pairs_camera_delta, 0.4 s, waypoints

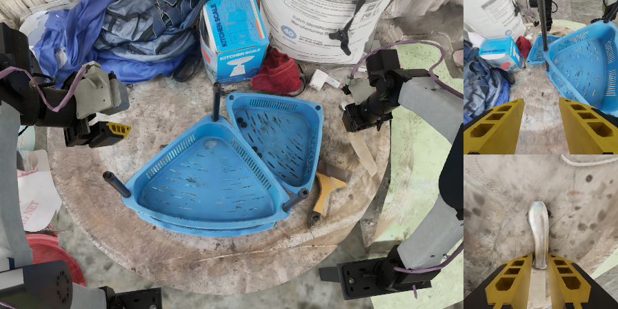R 325 -82 914, -8 24 97, 95 -28 15, 21. L -191 -70 595, 65 -1 76, 23 96 -18, 49. Camera 830, 7 -32 -95

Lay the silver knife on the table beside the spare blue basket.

R: position x=-5 y=-8 z=-11 rotation rx=+1.0 ry=-1.6 rz=-0.9 grip=+29 | L: position x=+0 y=+1 z=+0 rotation rx=+0.0 ry=+0.2 rz=+0.1 grip=+1
